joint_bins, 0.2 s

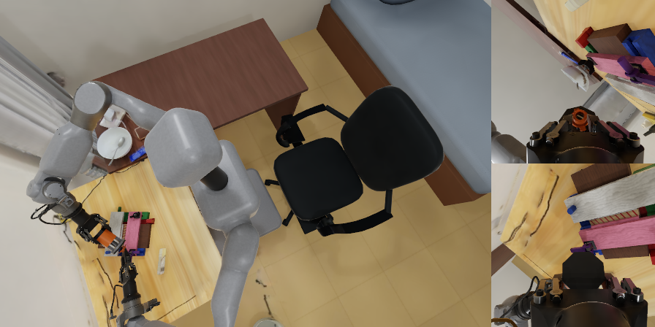R joints -117 -55 75 84 -124 -29 56, 500 -36 172, -9 64 -77, -70 -59 -41, 52. L joints -35 -42 99 -81 69 -6 -68, 465 37 136, -9 -99 -12, 75 1 -66, 22. Camera -7 210 1188, -13 -28 -95, -90 43 0

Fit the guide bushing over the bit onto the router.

128 128 128 128 128 128 128 31 130 128 123 128 130 125 130 0
